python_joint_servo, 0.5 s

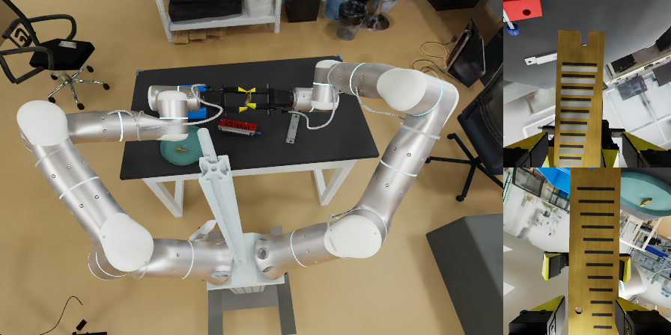R joints 27 -39 -33 95 78 10 25, 592 -78 228, -1 99 16, -90 6 -43, 42. L joints 2 -47 -13 113 -62 61 -15, 607 -49 201, 2 -99 -16, 91 -6 42, 63. Camera -173 -29 1036, 48 -3 -88, -9 -100 -2
right.servo_j([0.471, -0.688, -0.575, 1.666, 1.362, 0.171, 0.439])
right.gripper.move(0.042)
left.servo_j([0.036, -0.821, -0.227, 1.968, -1.081, 1.060, -0.267])
left.gripper.move(0.063)

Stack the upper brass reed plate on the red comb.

right.gripper.move(0.000)
left.servo_j([0.031, -0.837, -0.236, 1.963, -1.092, 1.074, -0.258])
left.gripper.move(0.022)
